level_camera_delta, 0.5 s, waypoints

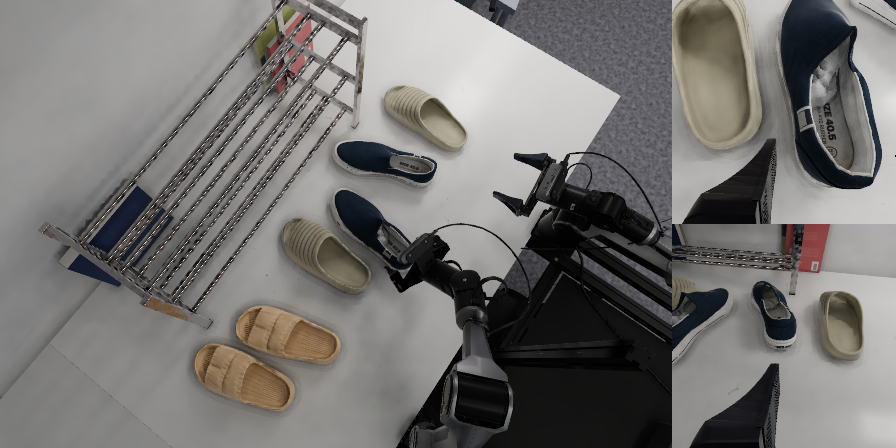R 406 1051 408, -79 37 50, 50 -9 86, 100. L 170 1120 235, -43 76 48, 75 1 66, 100. Camera 1193, 0 96 27, 100 0 0

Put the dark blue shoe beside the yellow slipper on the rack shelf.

R500500500 L490529518501500498500
